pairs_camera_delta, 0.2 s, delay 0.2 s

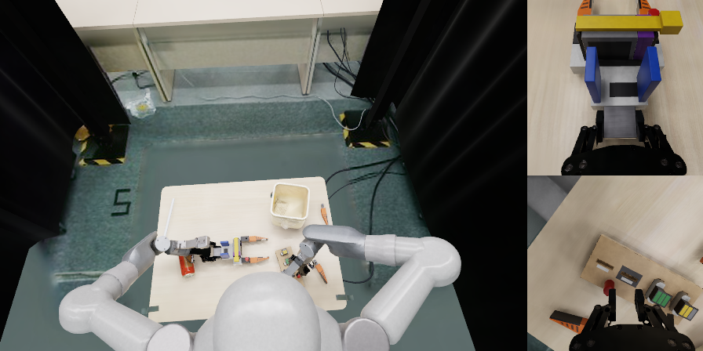R 128 377 1167, -16 62 77, -71 -61 35, 22. L -201 331 1266, 78 24 58, 7 88 -47, 36. Camera 1299, -2 -46 -89

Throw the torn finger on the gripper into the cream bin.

R: position x=-43 y=-37 z=+3 rotation rx=+0.7 ry=+2.2 rz=+3.1 grip=+16 | L: position x=-13 y=-1 z=+2 rotation rx=-0.1 ry=-0.6 rz=-0.4 grip=-36
